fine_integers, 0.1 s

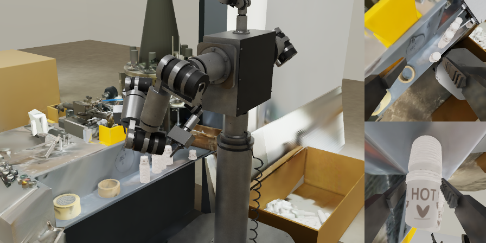R 429 -62 58, 22 72 -66, -97 24 -6, 47. L 414 223 278, 30 -35 -89, -76 -65 0, 56. Camera -758 1444 939, 55 -76 -34, -81 -59 0
42852,-6168,5775,-14847,18515,6008,4670,41440,22318,27801,26104,-11965,6449,5605

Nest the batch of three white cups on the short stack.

42764,-6162,5495,-14921,18503,6006,4620,41438,22321,27794,26095,-11955,6435,5594
